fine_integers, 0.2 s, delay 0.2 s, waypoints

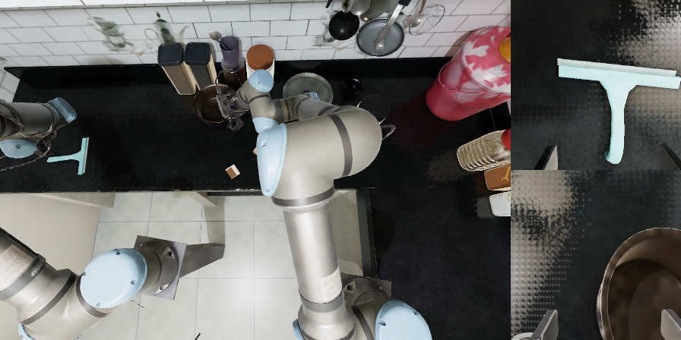R 597 239 107, -6 54 -84, 83 49 26, 88. L 362 913 127, -2 19 -98, -93 -36 -5, 87. Camera 137 -3 1021, 27 8 -96, 17 -98 -3
59741,23888,10704,-12806,-24226,-6801,8760,36234,91323,12694,-24716,16919,1867,8707

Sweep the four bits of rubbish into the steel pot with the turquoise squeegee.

59812,23919,10755,-12774,-24219,-6808,8760,32677,94029,5955,-24597,18181,1730,8708
